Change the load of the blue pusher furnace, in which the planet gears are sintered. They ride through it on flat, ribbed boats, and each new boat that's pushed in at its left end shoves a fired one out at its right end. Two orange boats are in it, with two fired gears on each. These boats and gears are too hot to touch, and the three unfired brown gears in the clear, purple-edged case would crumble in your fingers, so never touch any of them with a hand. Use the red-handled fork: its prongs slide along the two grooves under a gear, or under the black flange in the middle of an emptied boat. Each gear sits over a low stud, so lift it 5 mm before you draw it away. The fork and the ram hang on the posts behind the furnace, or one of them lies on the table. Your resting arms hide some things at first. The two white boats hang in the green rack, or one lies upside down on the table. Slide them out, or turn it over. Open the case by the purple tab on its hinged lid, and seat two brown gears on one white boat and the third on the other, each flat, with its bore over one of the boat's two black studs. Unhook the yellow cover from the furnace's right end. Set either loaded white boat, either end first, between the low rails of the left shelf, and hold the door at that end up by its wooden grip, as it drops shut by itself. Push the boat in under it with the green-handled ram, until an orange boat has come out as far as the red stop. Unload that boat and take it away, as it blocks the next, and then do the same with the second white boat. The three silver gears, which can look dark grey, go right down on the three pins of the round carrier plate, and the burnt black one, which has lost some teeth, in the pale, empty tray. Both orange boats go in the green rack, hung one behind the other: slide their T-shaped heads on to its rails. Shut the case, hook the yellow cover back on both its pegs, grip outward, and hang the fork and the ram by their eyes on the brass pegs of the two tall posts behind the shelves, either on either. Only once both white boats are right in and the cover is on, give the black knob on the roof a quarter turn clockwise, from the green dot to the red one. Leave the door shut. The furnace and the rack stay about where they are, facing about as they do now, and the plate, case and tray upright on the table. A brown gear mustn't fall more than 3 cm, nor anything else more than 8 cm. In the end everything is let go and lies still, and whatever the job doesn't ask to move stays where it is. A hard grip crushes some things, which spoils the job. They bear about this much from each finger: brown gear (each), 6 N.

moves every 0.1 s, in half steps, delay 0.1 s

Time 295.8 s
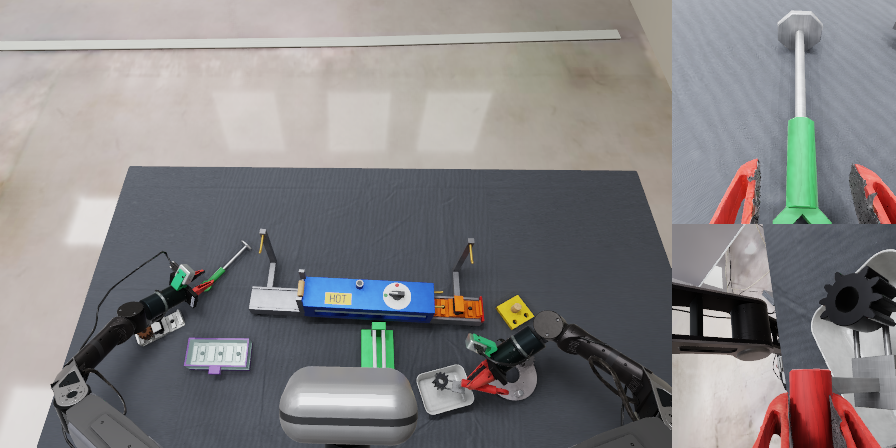C561 R575784293428554457516573566018 L400805374558549565575499434037

R499508494
R499506496496496499490
R499506496
R499506496498496501490
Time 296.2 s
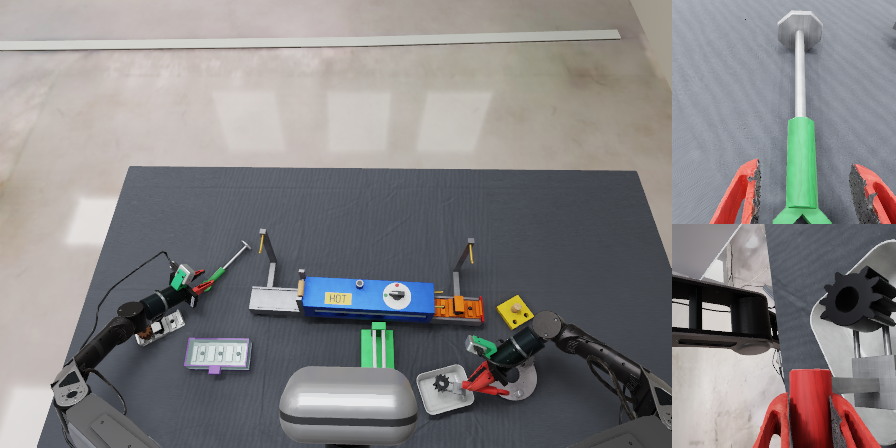C561 R575785293430555455514573566018 L400805374558549565575499434037

R499508494
R499508496498496501490
R499504496
hold
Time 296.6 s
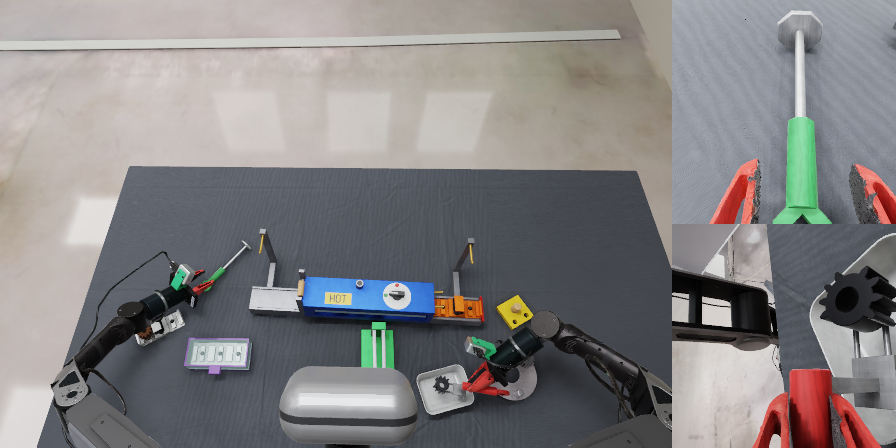C561 R576787292430554453512573567018 L400805374558549565575499434037

hold
hold
R496500501
R493500504
R491512502498502500490
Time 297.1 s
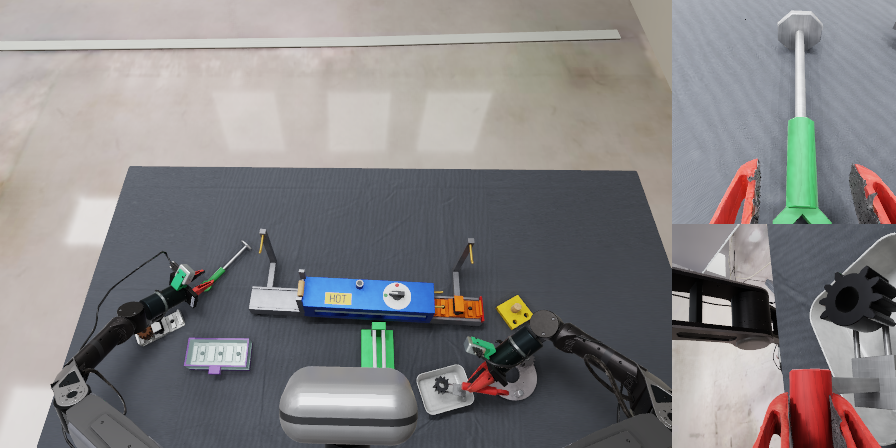C561 R575787292431554453512574567018 L400805374558549565575499434037

R494524501497502495490
R496522499
R496520501499500496490
R496526501497500493490
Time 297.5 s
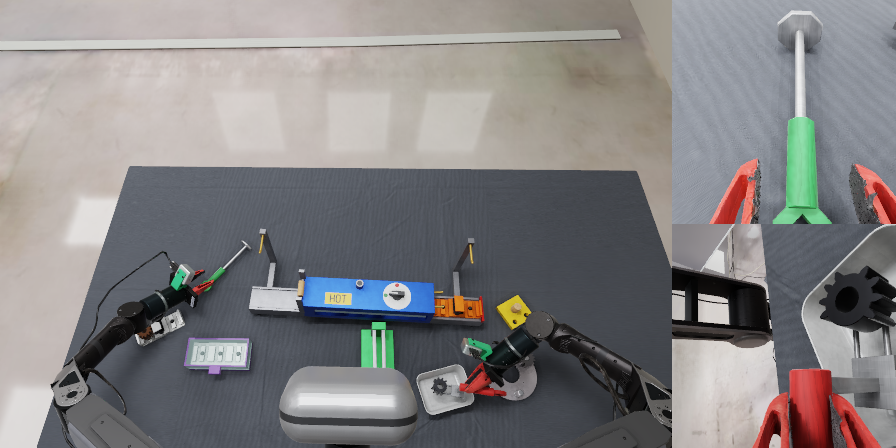C561 R575791292432556452514574566018 L400805374558549565575499434037

R495518503
R489518502498500491490
R488524499498502483490
R486518499499500487490
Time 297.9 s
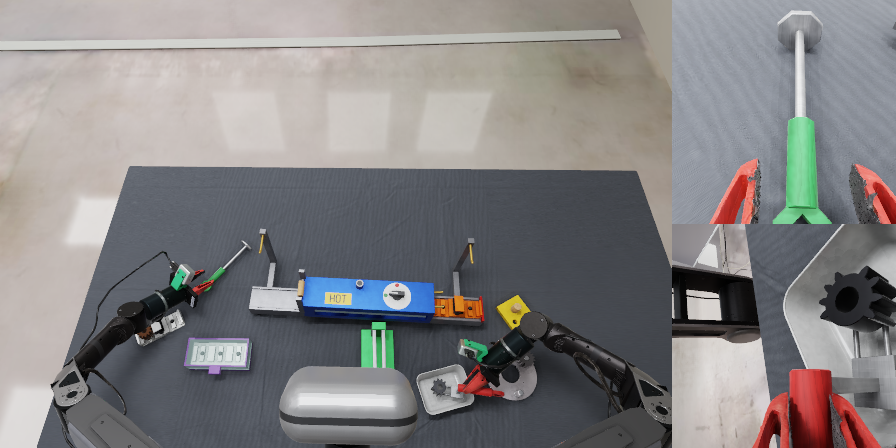C561 R575795292436559451520574564018 L400805374558549565575499434037

R486504499498498489490
R489496502497498485490
R489492504498498483490
R489492504498498483490
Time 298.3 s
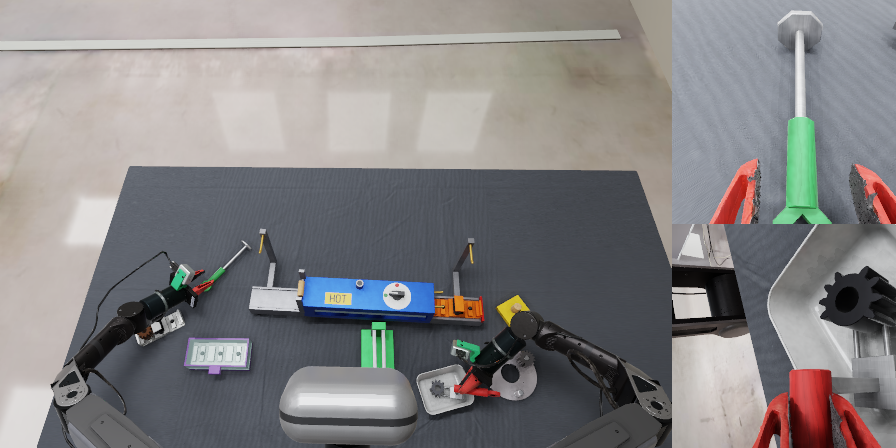C561 R573796293444566450529572563018 L400805374558549565575499434037

R487492501498498481490
R485490501498498481490
R485490503498498481490
R485490503498498481490
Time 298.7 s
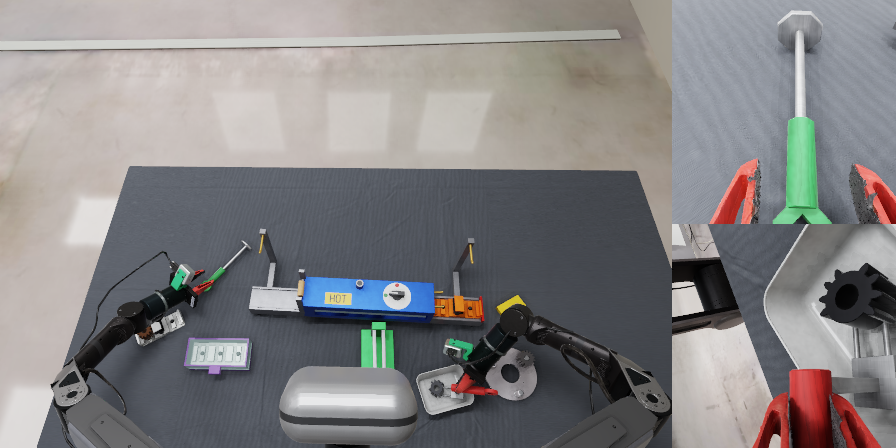C561 R571795293454572448540569560018 L400805374558549565575499434037

R485492505498496481490
R485492503497498479490
R485492503499498479490
R487490503498496481490
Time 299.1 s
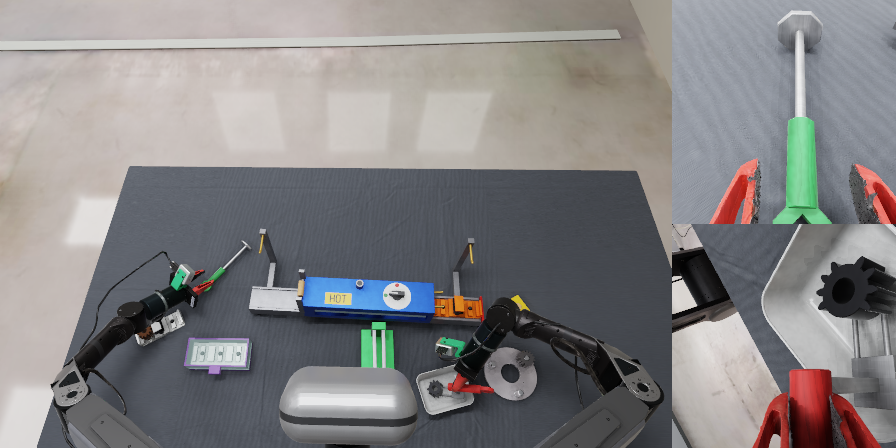C561 R569794293464576446549564559018 L400805374558549565575499434037

R500492502499498487490
R510494500500498492490
R517494498500500492490
R521494499499502494490
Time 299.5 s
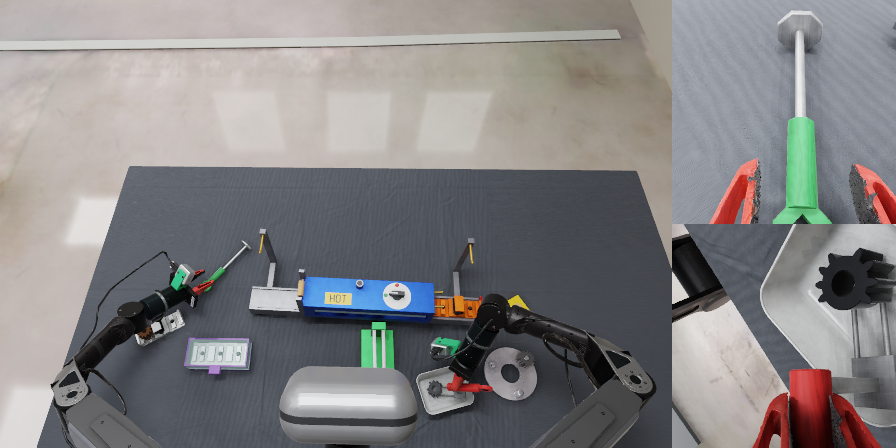C561 R569792293472578445553561559018 L400805374558549565575499434037

R521496499499502494490
R521496499499502494490
R517486498500500498490
R515476497501500504490
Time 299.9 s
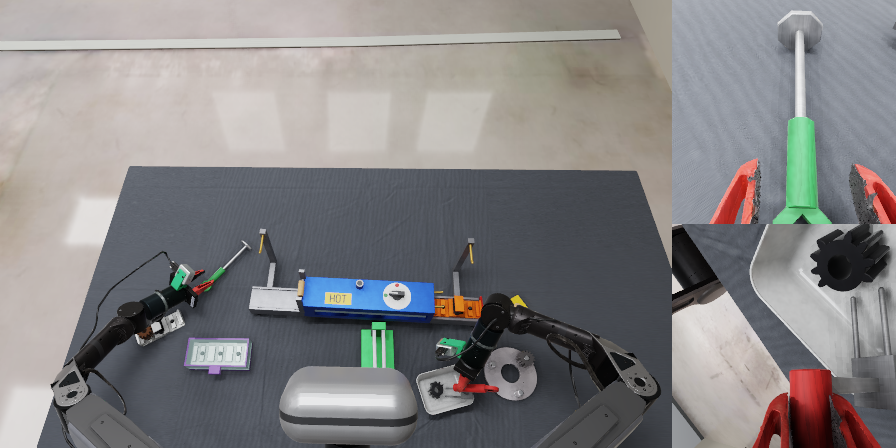C561 R572791292475579444555559559018 L400805374558549565575499434037

R517472498501502506490
R519474498503502507490
R515474499502502509490
R508472500502502511490
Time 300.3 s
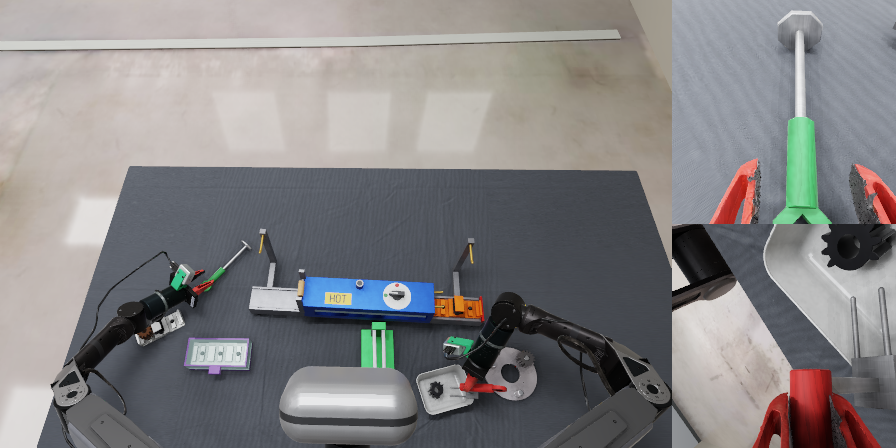C561 R576786292471578445552562559018 L400805374558549565575499434037

R508472502504502511490
R508472500503502513490
R506484499503504507490
R504496501
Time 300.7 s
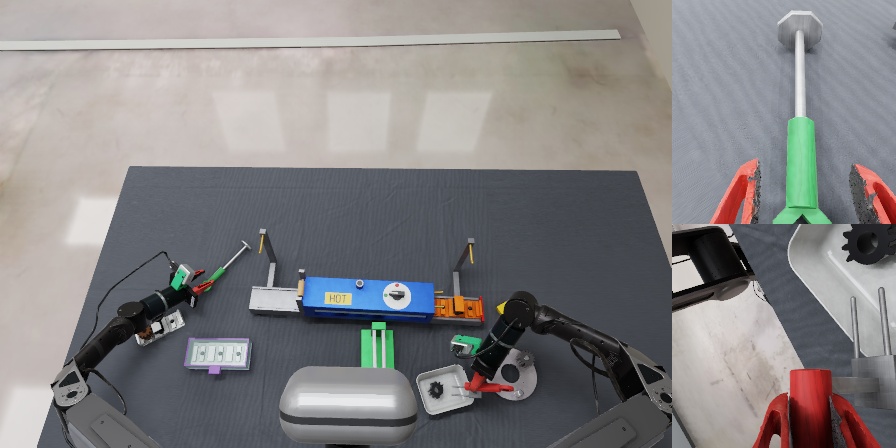C561 R577781291465576446547564560018 L400805374558549565575499434037

hold
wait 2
R496498501500502502490
R486494497500504510490
R471488493500508518490
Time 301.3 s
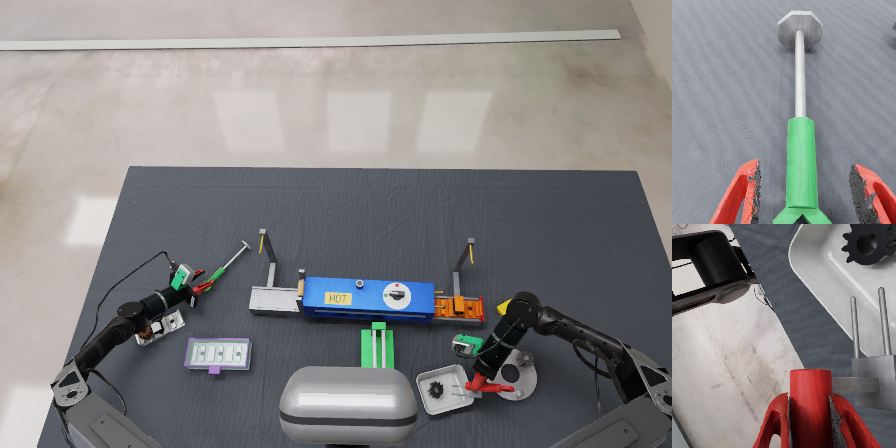C561 R576781292463576446547565560018 L400805374558549565575499434037

R461482489500512527490
R453474489498516534490
R448468494500524537490
R446462502501530539490
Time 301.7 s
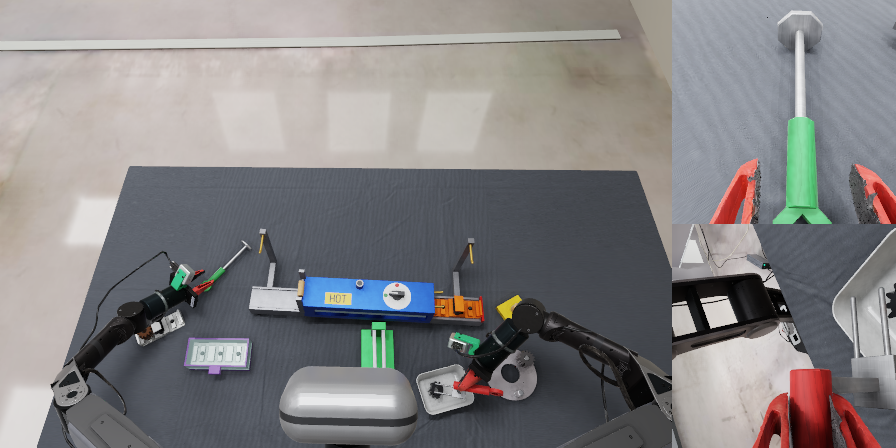C561 R567776291443566452538573556018 L400805374558549565575499434037

R449454509503534542490
R454452520503540540490
R464450533504544536490
R478452544505548532490
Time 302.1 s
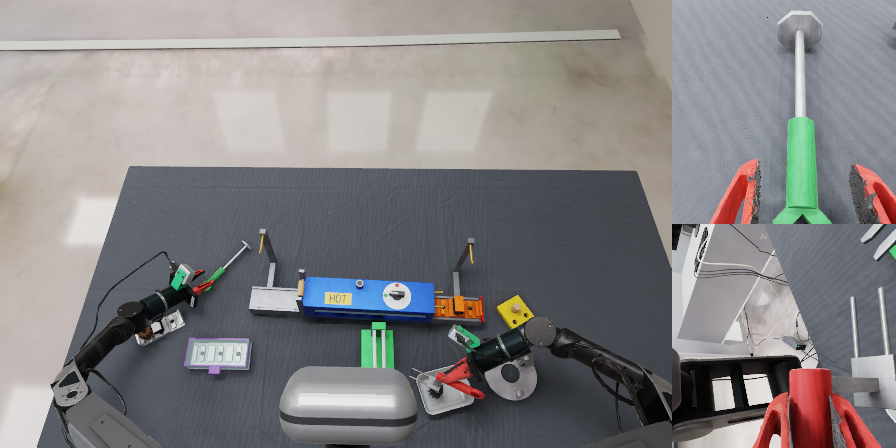C561 R556766295416546473528581551018 L400805374558549565575499434037

R490456551504552528490
R505466557503554521490
R519474558503554515490
R531484554500552508490
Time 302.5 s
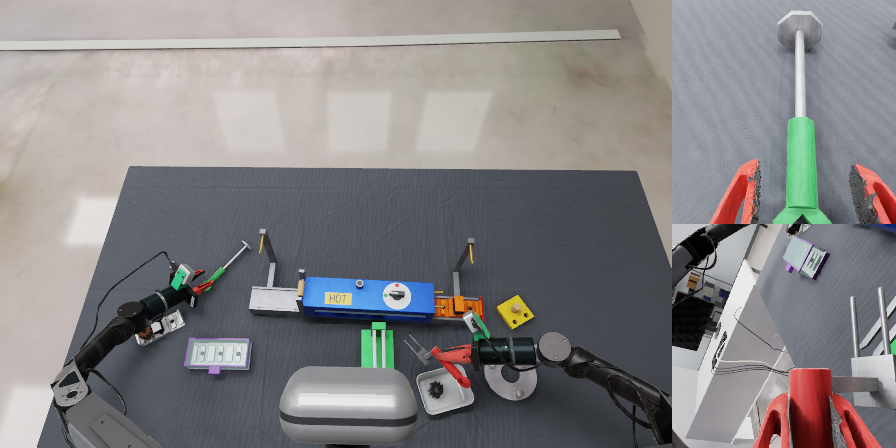C561 R554756309405528514531584544018 L400805374558549565575499434037

R538494550499548504490
R542500542498542500490
R541506534497536497490
R537508525497530495490
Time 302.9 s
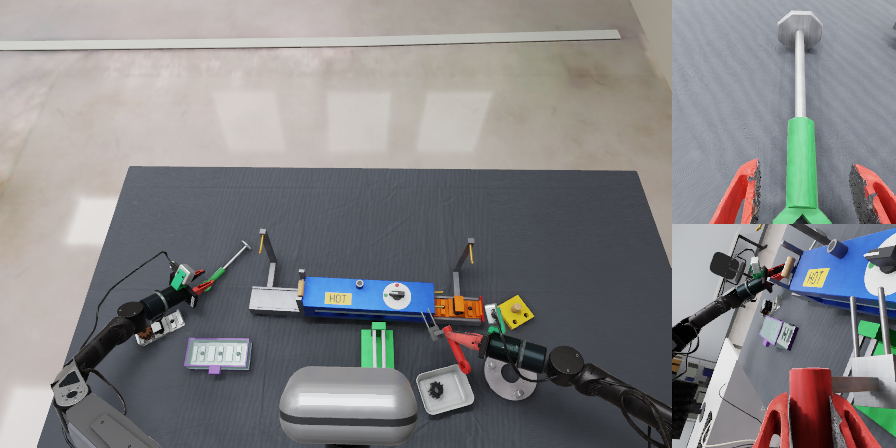C561 R562755319414527542543585532018 L400805374558549565575499434037

R529508515497522497490
R519506506498512500490
R508504500
R502504499
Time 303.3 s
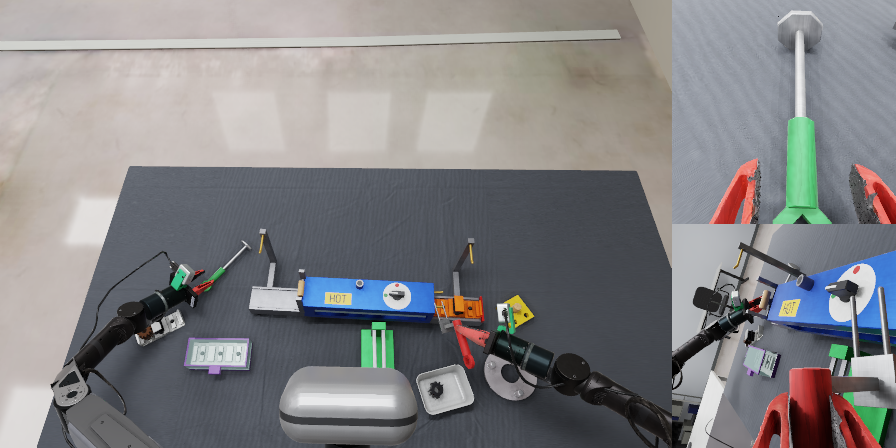C561 R566756321419529550546584527018 L400805374558549565575499434037

hold
hold
hold
R503506505499506498490
R511520515497518495490
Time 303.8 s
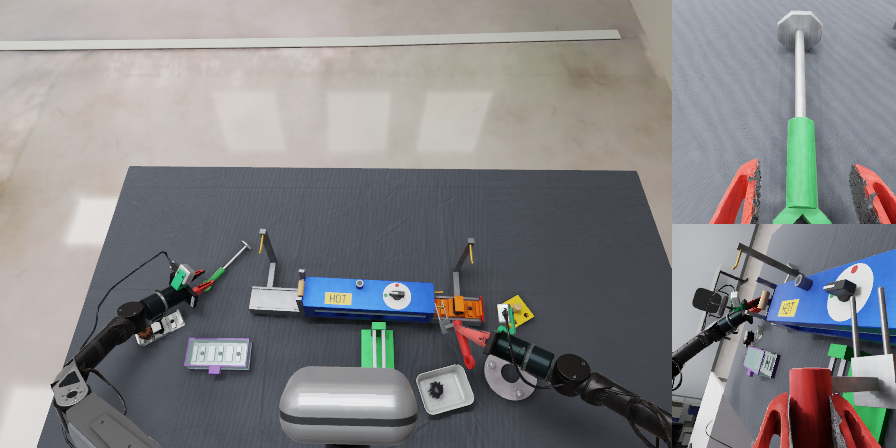C561 R566757322420530552547584525018 L400805374558549565575499434037

R522540521493528488490
R531566515484532482490
R533582497477528476490
R529580480474522478490
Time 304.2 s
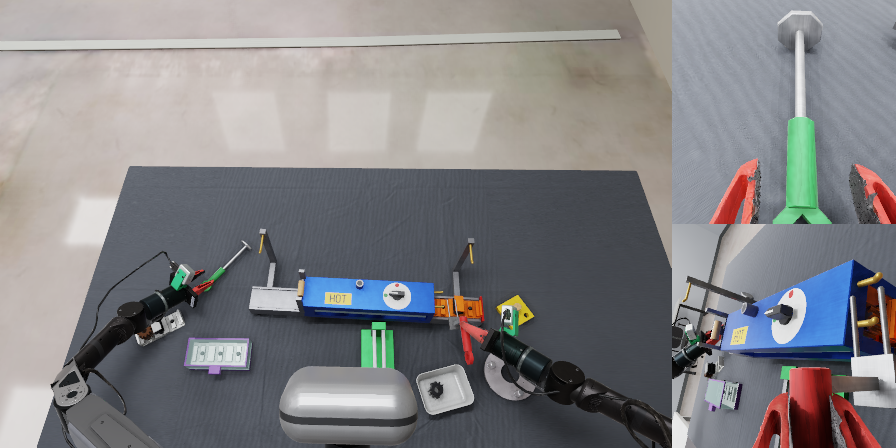C561 R574769325438545565563578505018 L400805374558549565575499434037

R517554479481512483490
R503524488491504494490
R497504497
R496500499
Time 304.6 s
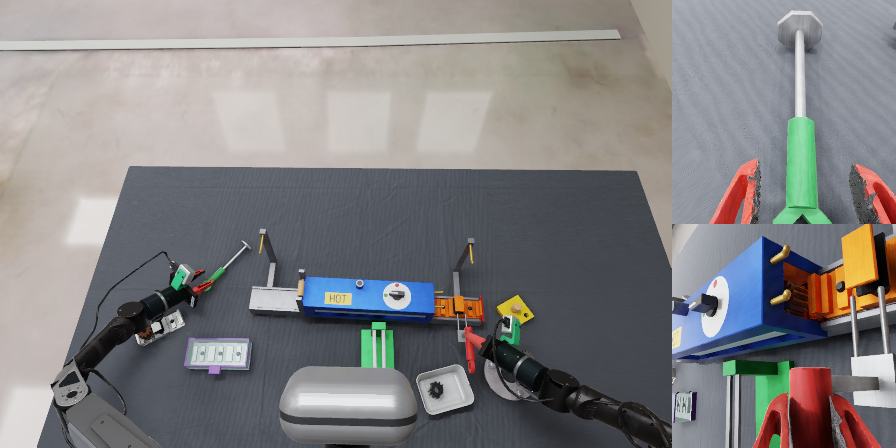C561 R577776322446555564568573494018 L400805374558549565575499434037

R496500499
R496500499
R496498499
R496498499
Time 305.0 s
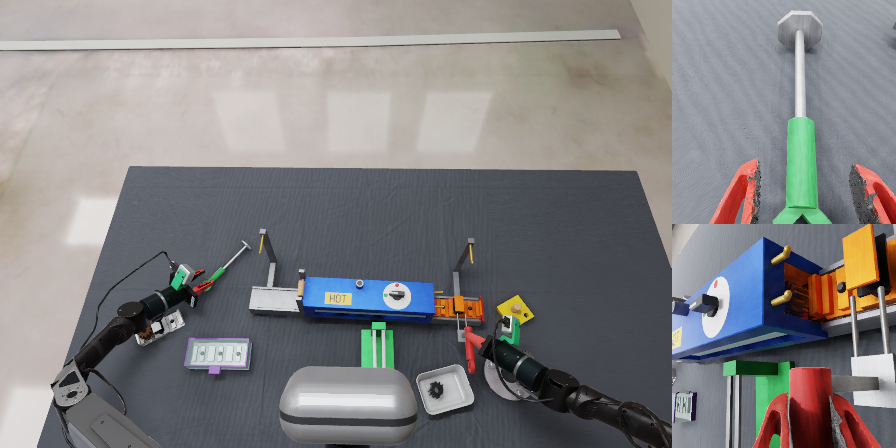C561 R576776322446555564568573495018 L400805374558549565575499434037

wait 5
R499508498
R499516494
R500518492
R502516492
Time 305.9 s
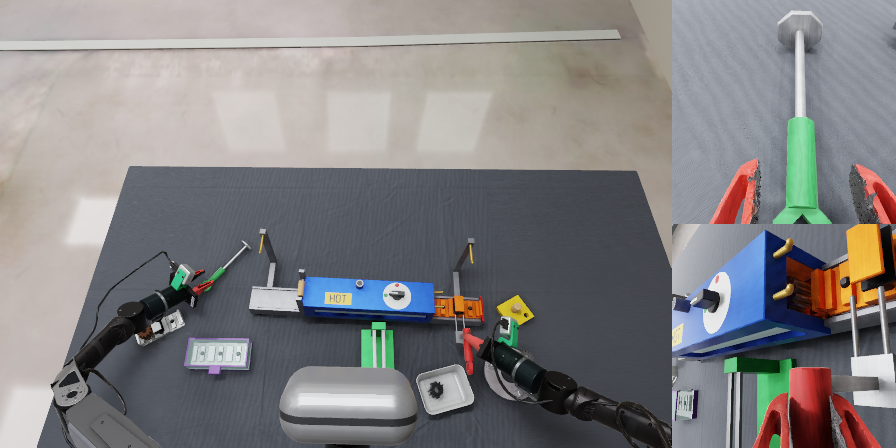C561 R575778321445554564568573495018 L400805374558549565575499434037

R501516494
R503516495
R503514495
R503510497
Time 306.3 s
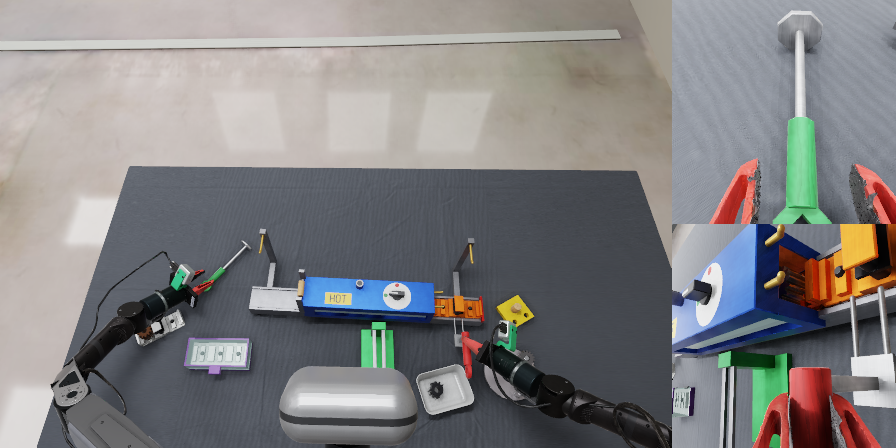C561 R575780320445554564568574495018 L400805374558549565575499434037

R504510501
R503510505
R503512505
R503510505
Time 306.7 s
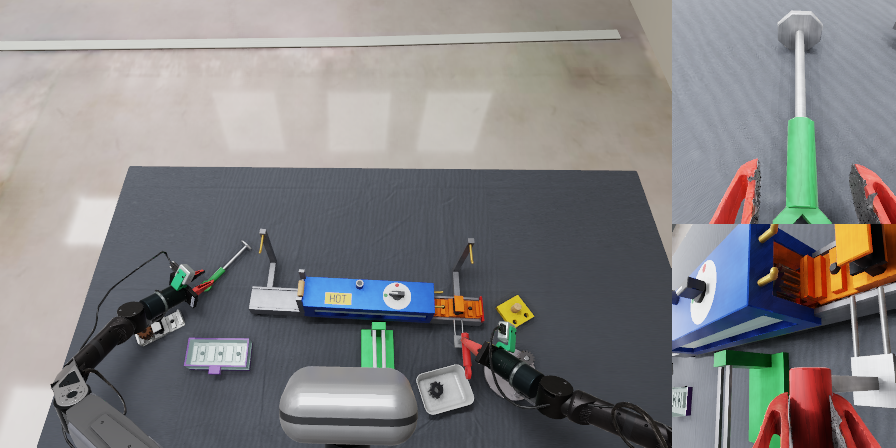C561 R575782320445554564568574496018 L400805374558549565575499434037

R505510505
R505510505
R503508503
R503504505
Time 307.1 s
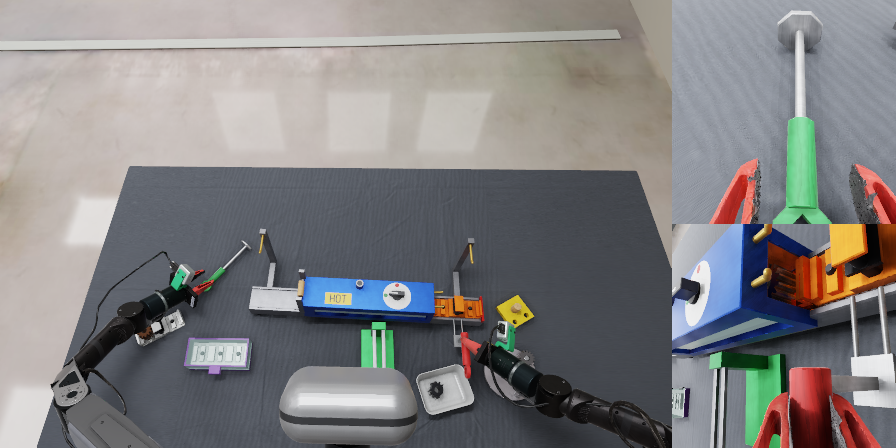C561 R575783321445554564568573495018 L400805374558549565575499434037

R503502507
R504502509
R504502509
R504502511
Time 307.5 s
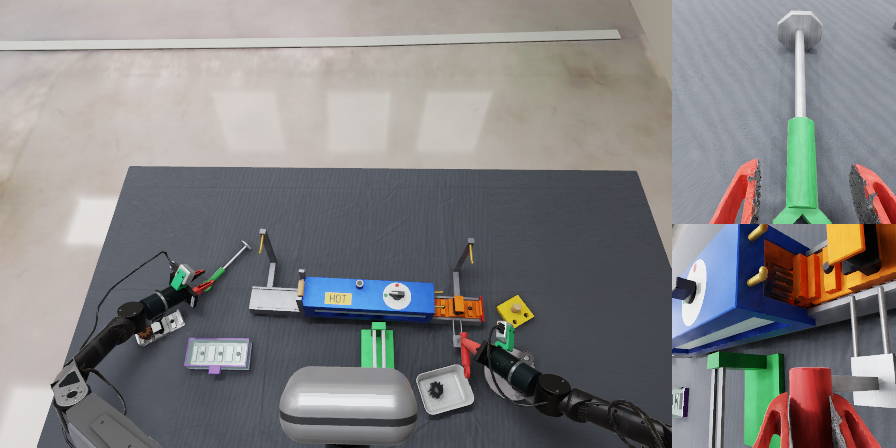C561 R575784321445555563568573495018 L400805374558549565575499434037

R504500511
R504500511
R504500511
R504500509
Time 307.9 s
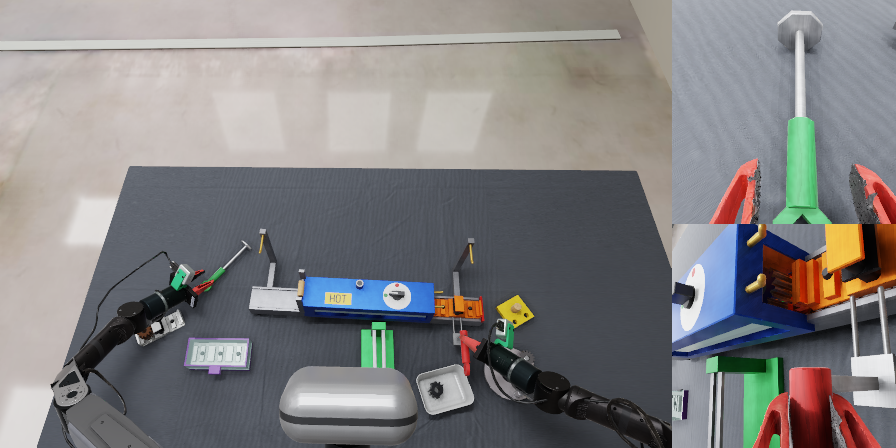C561 R575784322445555563568573495018 L400805374558549565575499434037

R503498505
R503498505
R503500503
R505500503
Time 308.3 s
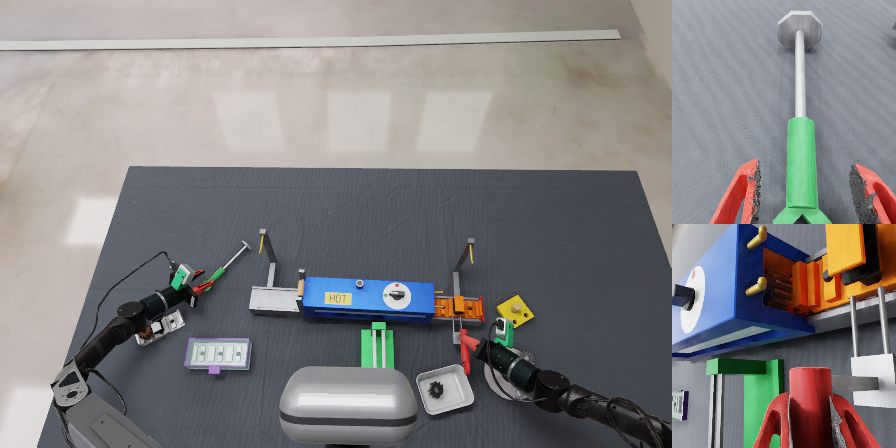C561 R575784323445555563568573495018 L400805374558549565575499434037

R503500503
R503500503
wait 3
R503502505
R502504509
R499502512
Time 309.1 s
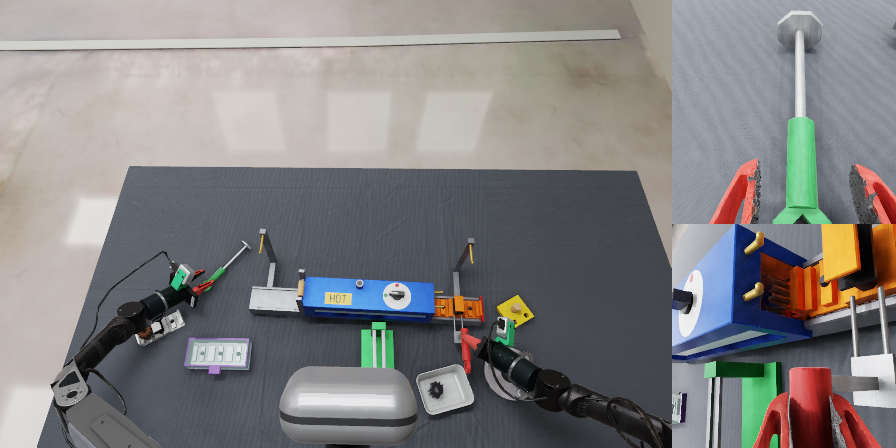C561 R576784324446555564568573495018 L400805374558549565575499434037

R495498511
R495498519
R498498526
R495498519
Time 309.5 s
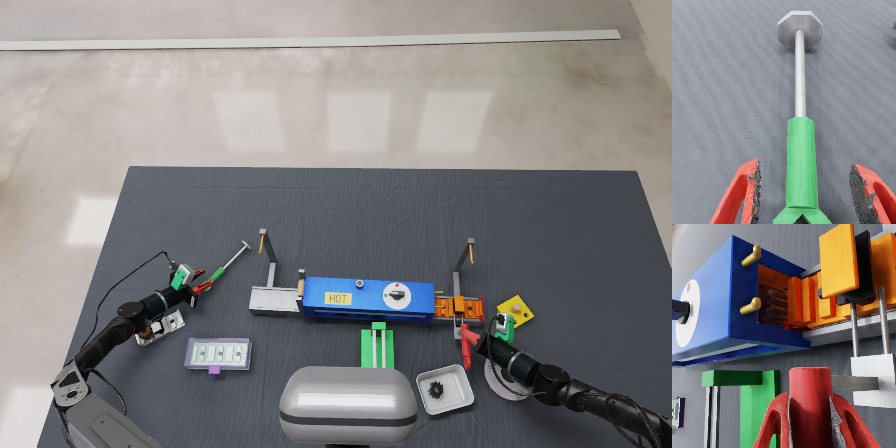C561 R576784327446555564568573494018 L400805374558549565575499434037

R495498519
R498500524
R498498518
R496498518
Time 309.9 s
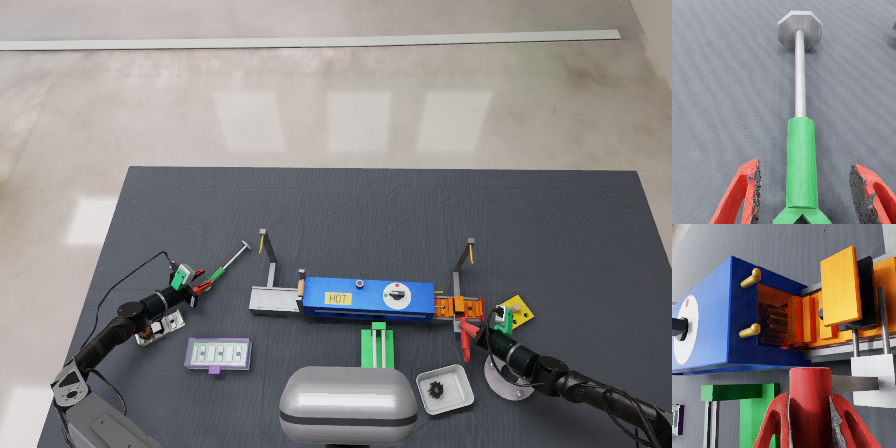C561 R577784331446555564568573494018 L400805374558549565575499434037

R498500524
R497498520
R496498507
hold
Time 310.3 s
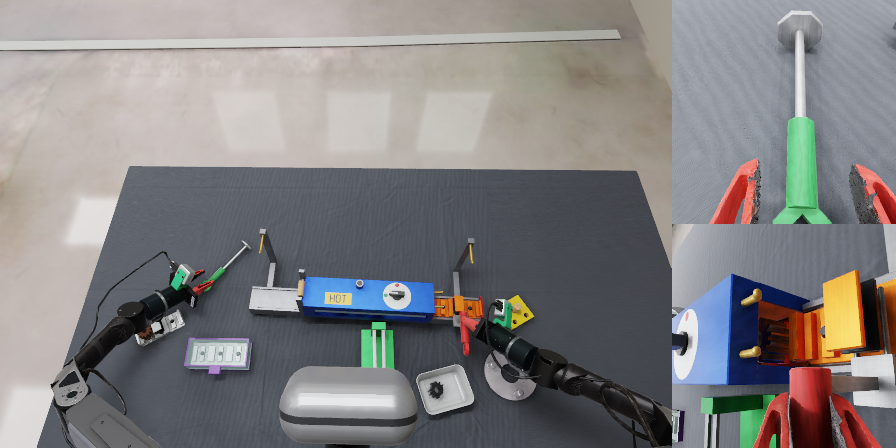C561 R577784335446555564568573495018 L400805374558549565575499434037

R498496500
R499492498
R499488498
R499488498
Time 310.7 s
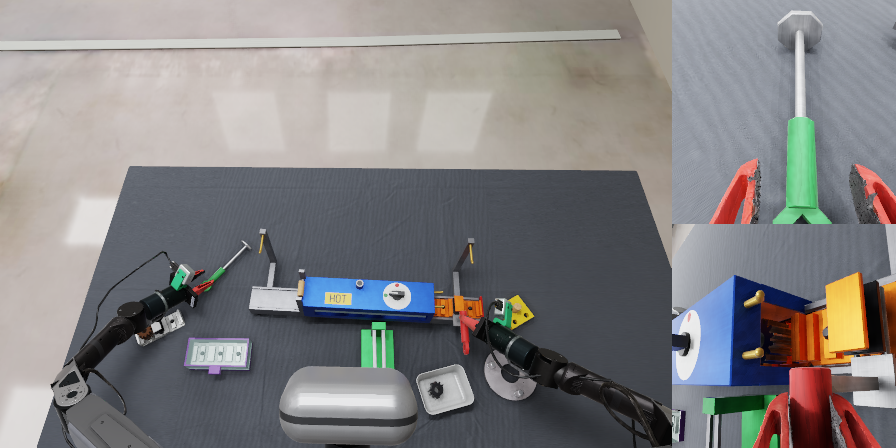C561 R576783335446555563568573495018 L400805374558549565575499434037

R499480498
R499474498
R498468500
R498462501
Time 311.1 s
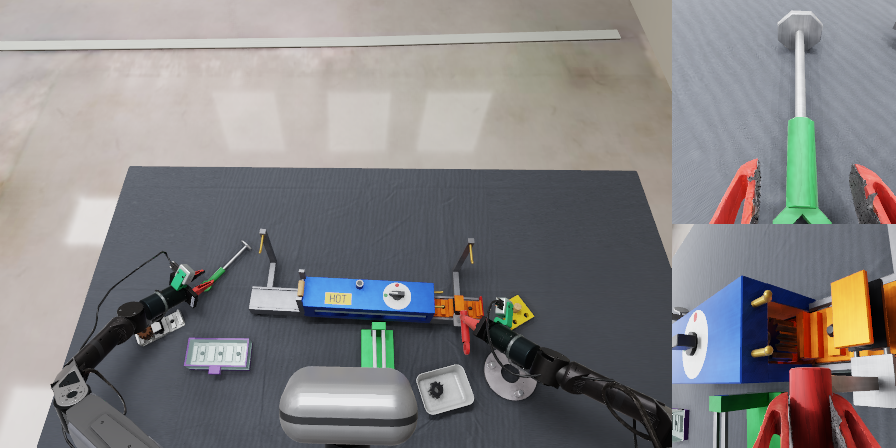C561 R577781334446556563568573493018 L400805374558549565575499434037

R496472491
R495482478
R495492470
R495494468
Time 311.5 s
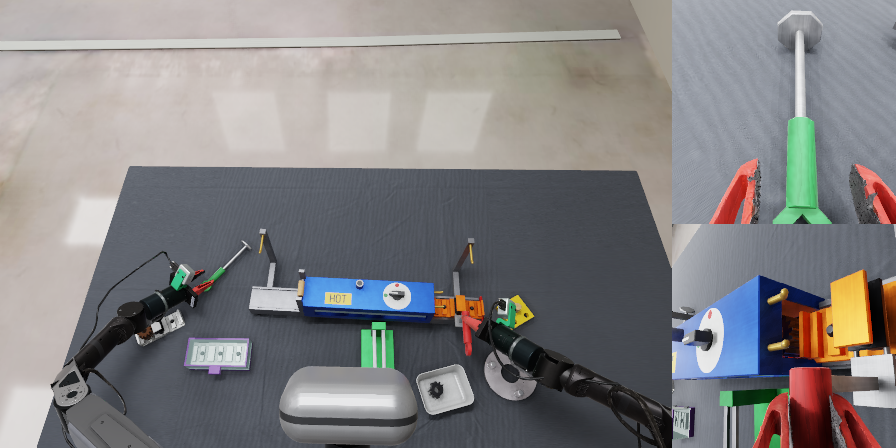C561 R577778332446556563568573494018 L400805374558549565575499434037

R495492468
R495492470
R494492472
R495492476
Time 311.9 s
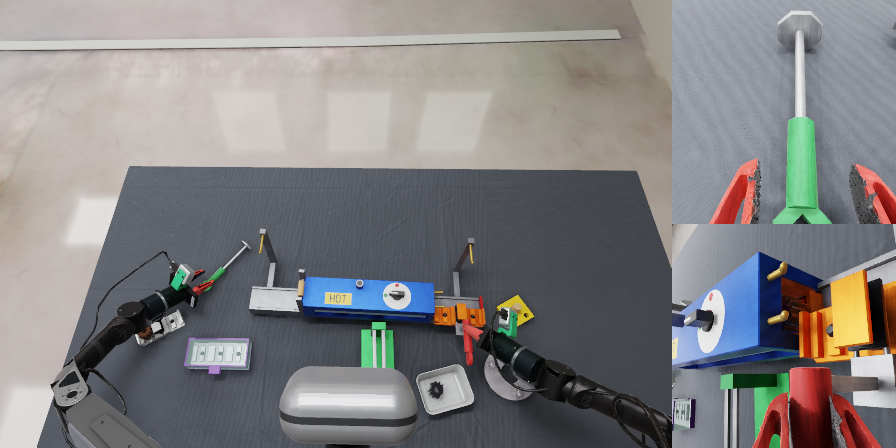C561 R576777327446556563568573494018 L400805374558549565575499434037

R495492476
R495492478
R493492484
R494482490
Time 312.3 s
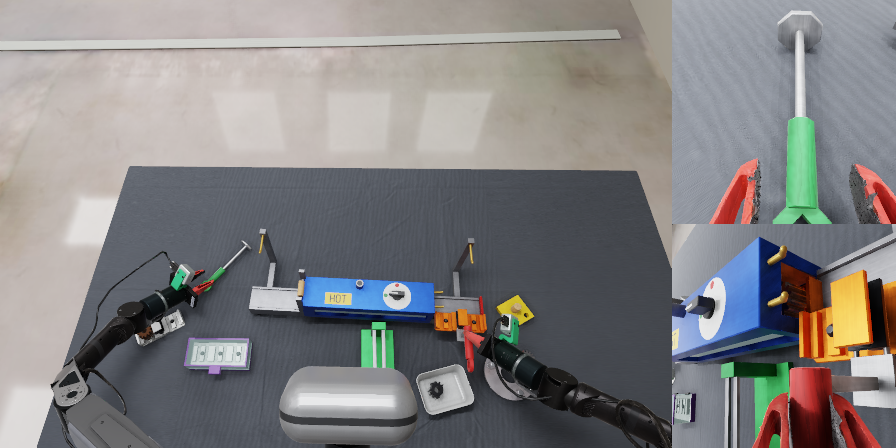C561 R576777323446556563568573493018 L400805374558549565575499434037

R494470492
R495466495
R495464495
R496464493
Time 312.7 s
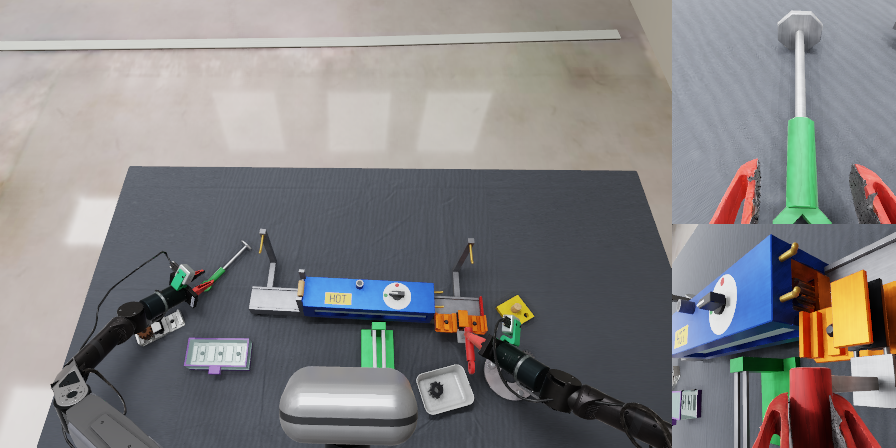C561 R576773321446556563568573493018 L400805374558549565575499434037

R496466493
R497478497
R496488499
R496492499
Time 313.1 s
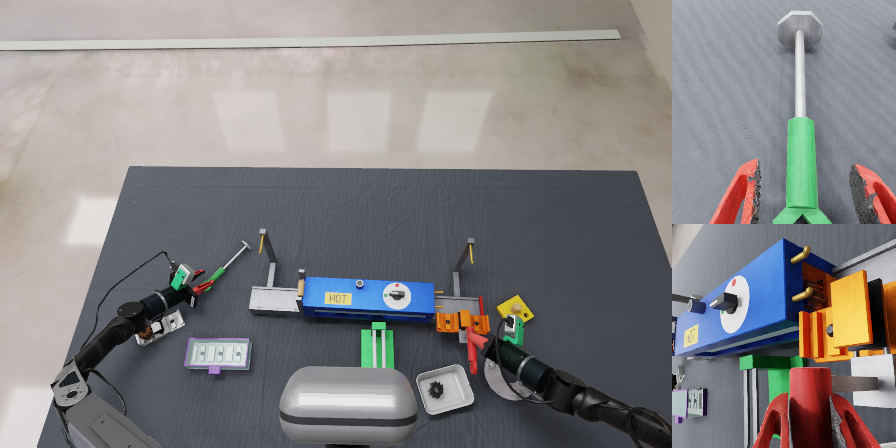C561 R576770320446556563568573493018 L400805374558549565575499434037

R494492499
R494492499
R494492499
R496492501
R498494501
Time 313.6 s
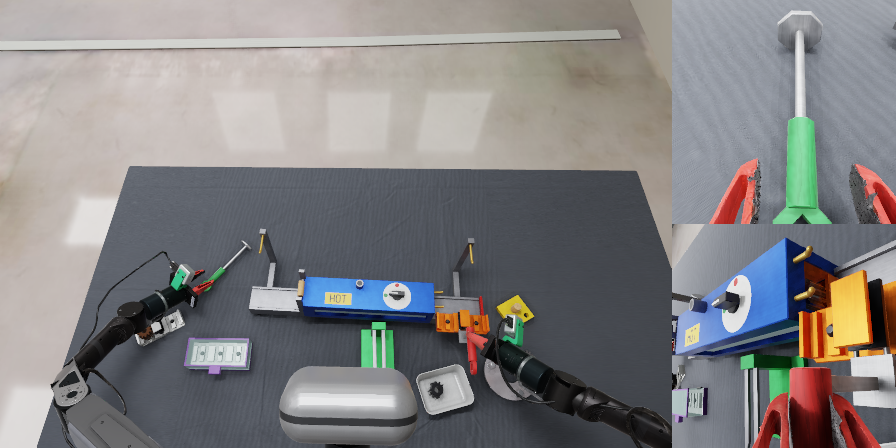C561 R576769320446555563568573494018 L400805374558549565575499434037

hold
hold
hold
R499504487
R497508477
